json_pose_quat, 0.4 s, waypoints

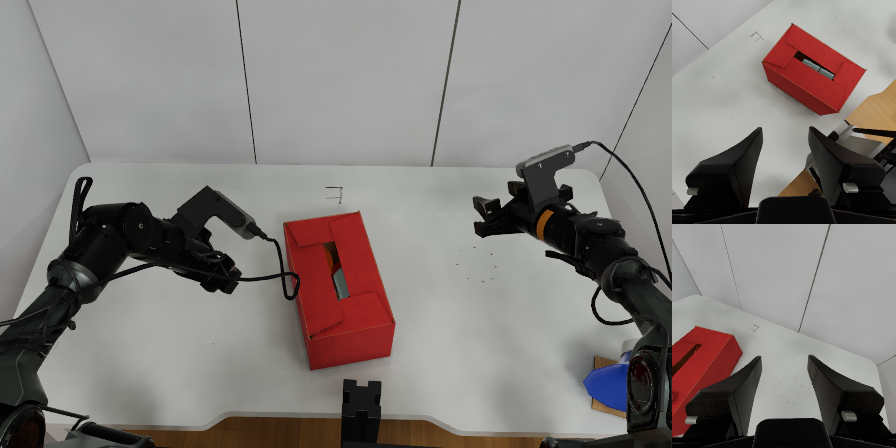R 393 -237 256, 79 37 -49, 44 -89 5, 59. L 263 194 243, 37 -34 -87, -66 -75 1, 59. Camera -235 9 980, 62 1 -79, 2 -100 0
{"right": {"position": [0.393, -0.237, 0.256], "rotation": [0.094, -0.836, -0.209, -0.498], "gripper": 0.059}, "left": {"position": [0.263, 0.194, 0.243], "rotation": [0.094, 0.903, -0.342, 0.241], "gripper": 0.059}}

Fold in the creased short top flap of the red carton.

{"right": {"position": [0.391, -0.243, 0.249], "rotation": [0.083, -0.844, -0.203, -0.490], "gripper": 0.060}, "left": {"position": [0.268, 0.223, 0.247], "rotation": [0.082, 0.921, -0.270, 0.269], "gripper": 0.060}}
